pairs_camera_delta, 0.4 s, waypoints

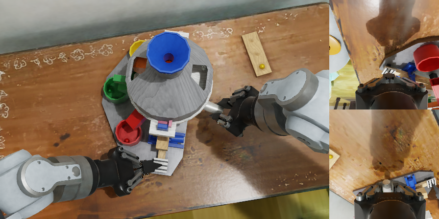R 103 3 798, -36 0 93, -50 84 -19, 22. L -13 117 818, 70 0 72, -22 -95 22, 0. Camera 864, -2 -23 -97

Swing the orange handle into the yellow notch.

R: position x=-17 y=+27 z=-7 rotation rx=+0.6 ry=+3.6 rz=+14.4 grip=-1 | L: position x=-2 y=+3 z=+4 rotation rx=-0.4 ry=-0.6 rz=+0.0
